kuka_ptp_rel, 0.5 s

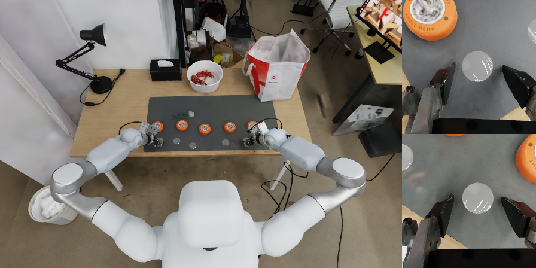R joints 43 30 -99 96 97 -31 2, 573 -261 12, 43 25 -87, 51 -86 0, 62. L joints -42 -35 98 -91 -95 32 4, 594 254 12, 42 -28 -86, -55 -84 0, 61. Camera -110 22 1262, 51 -1 -86, -4 -100 -1

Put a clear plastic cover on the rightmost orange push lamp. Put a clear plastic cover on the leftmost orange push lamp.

R: PTP_REL {A1 1.62, A2 0.92, A3 -2.17, A4 -0.39, A5 1.25, A6 0.62, A7 -0.37}
R: GRIP(32.6)
L: PTP_REL {A1 -1.43, A2 -0.64, A3 2.08, A4 -0.04, A5 -0.64, A6 -1.03, A7 0.28}
L: GRIP(32.6)
